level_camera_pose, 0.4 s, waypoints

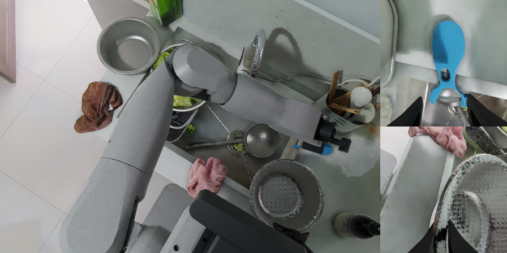R 273 1093 -73, -47 63 62, 24 -59 77, 12. L 430 1127 215, 26 97 4, -34 13 -93, 48. Camera 1202, 0 97 23, 100 0 0
R568773232453563562524441577012 L607782304526597504466513407048

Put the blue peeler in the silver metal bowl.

R568773232453563562524441577000 L608795304526597504464513408049
